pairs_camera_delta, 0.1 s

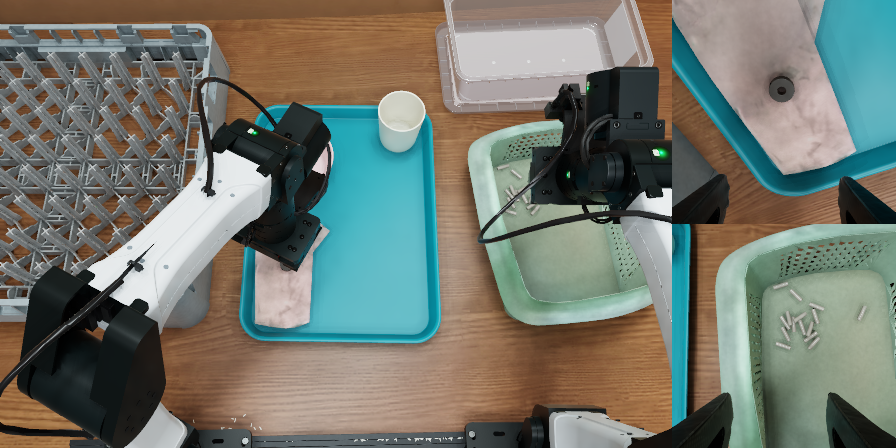R 279 -61 740, 1 -7 100, 100 0 -1, 45. L -79 35 791, -2 41 91, 89 43 -17, 55. Camera 868, -1 -36 -93

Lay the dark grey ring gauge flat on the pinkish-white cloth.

R: position x=+0 y=+0 z=+0 grip=+1 | L: position x=+3 y=-11 z=-16 rotation rx=+2.9 ry=+1.9 rz=-0.7 grip=+1
